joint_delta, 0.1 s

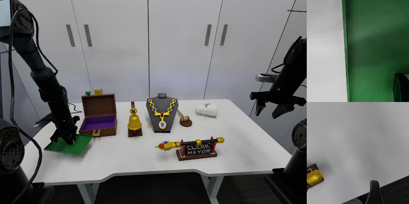R joints -23 81 -32 3 29 -3, 232 -397 221, 23 -9 -97, -36 -93 0, 48. L joints 9 123 -51 1 20 -70, 298 356 66, -1 1 -100, 98 -20 -1, 10. Camera -175 34 505, 87 -5 -48, -6 -100 0

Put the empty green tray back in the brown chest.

R500500500500500500501 L451495333471684405490
